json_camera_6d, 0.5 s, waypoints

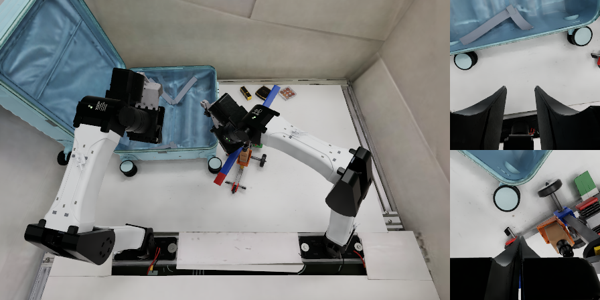R 5 -8 784, -33 9 94, 78 -54 32, 0. L -210 -37 693, 10 -1 99, 98 16 -10, 36. Camera 850, -1 -51 -86
{"right": {"position": [0.005, -0.008, 0.784], "rotation": [-0.537, -0.836, -0.113, 0.776, -0.542, 0.324], "gripper": 0.000}, "left": {"position": [-0.210, -0.037, 0.693], "rotation": [0.154, -0.988, -0.022, 0.983, 0.156, -0.101], "gripper": 0.036}}

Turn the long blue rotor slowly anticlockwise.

{"right": {"position": [0.014, 0.001, 0.773], "rotation": [-0.525, -0.840, -0.135, 0.783, -0.540, 0.309], "gripper": 0.000}, "left": {"position": [-0.211, -0.037, 0.693], "rotation": [0.154, -0.988, -0.022, 0.983, 0.156, -0.100], "gripper": 0.036}}
